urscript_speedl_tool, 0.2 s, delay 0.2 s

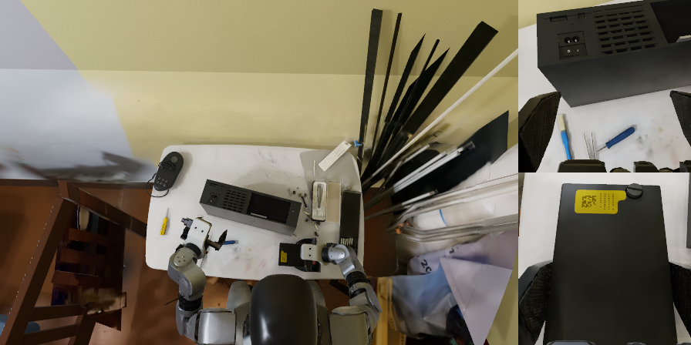R 119 1175 113, -74 67 6, 8 -1 100, 75. L -147 976 180, 35 62 71, 90 -1 -44, 82. Camera 1193, -1 94 33, 100 1 0

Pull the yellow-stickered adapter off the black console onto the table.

speedl(in_tool([0.001, 0.000, -0.002, 0.00, 0.00, 0.00]), a=5) # right
rq_move(70) # right
speedl(in_tool([0.000, 0.002, 0.000, 0.00, 0.00, -0.01]), a=5) # left
rq_move(0) # left
